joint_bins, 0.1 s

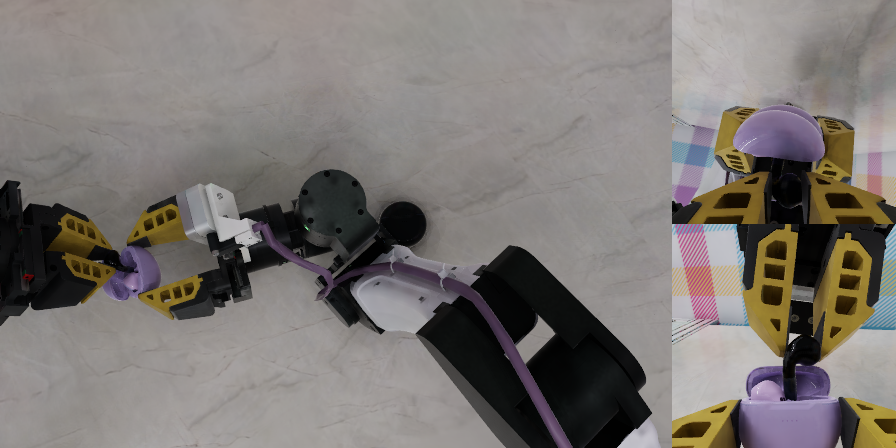R joints 37 151 88 73 -64 9, 358 154 90, -19 98 7, 98 19 -2, 49. L joints 0 111 82 -60 48 -103, 362 185 121, 0 -74 -67, 97 16 -16, 15. Camera 180 -3 780, 28 -3 -96, -10 -100 0

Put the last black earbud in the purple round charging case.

128 128 129 128 128 128 20 128 128 128 128 128 128 0
